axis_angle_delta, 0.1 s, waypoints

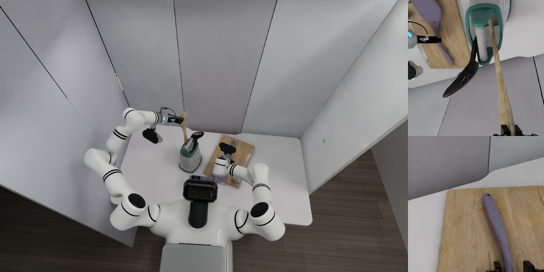R 469 -157 55, 52 -21 -82, -37 -93 0, 35. L 511 130 399, 54 -47 -69, 52 84 -17, 7. Camera -186 -24 1324, 54 2 -84, 7 -100 2

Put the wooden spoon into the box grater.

right position: 0.6 -0.2 -1.0; rotation: 0.49 -0.52 0.70 0.5; gripper: 3.4
left position: -1.0 -0.6 -3.6; rotation: 0.93 -0.38 -0.03 1.4; gripper: 0.0
